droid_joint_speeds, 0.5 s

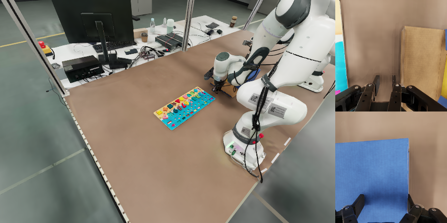R joints 43 11 5 -132 17 152 31, 367 -86 117, -1 23 -97, 4 -97 -23, 80. L joints -73 15 34 -149 -83 156 35, 347 253 23, 2 -38 -92, 5 -92 38, 28. Camera -58 1153 752, 48 -46 -75, -63 -77 8

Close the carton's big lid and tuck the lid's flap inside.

[0.00, 0.00, 0.00, 0.00, 0.00, 0.00, 0.00, 0.09, -0.07, 0.01, -0.02, 0.04, 0.16, 0.05, -0.23, 0.69]
